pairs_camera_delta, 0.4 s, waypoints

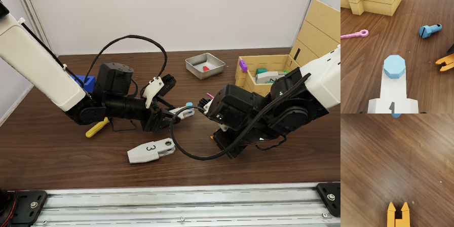R 135 66 562, -21 25 95, 73 -60 32, 19. L 8 2 596, 88 13 46, 29 63 -72, 43. Camera 454, -3 -75 -66

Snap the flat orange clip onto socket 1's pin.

R: position x=-45 y=-35 z=+7 rotation rx=+2.5 ry=+0.7 rz=+9.6 grip=-19 | L: rotation rx=+0.1 ry=+0.0 rz=+0.1 grip=-43
